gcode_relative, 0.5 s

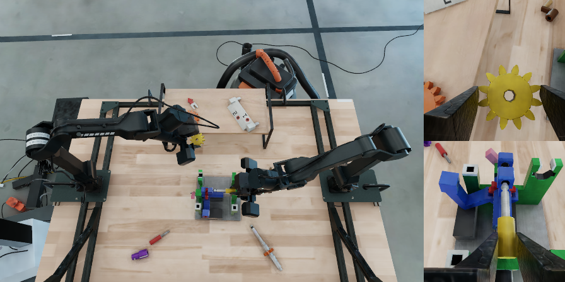R -51 -63 134, 3 71 -70, 100 -3 1, 15. L 115 64 191, 20 -61 -77, -97 -21 -9, 53. Camera -295 -10 1042, 43 2 -90, 0 -100 -2

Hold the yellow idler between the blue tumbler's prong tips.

T1 G91 G1 X0.0 Y0.0 Z0.0 A0.0 B0.0 C0.0 S0.0
T2 G91 G1 X-47.0 Y-7.8 Z-7.0 A-1.6 B-9.2 C-13.3 S41.0
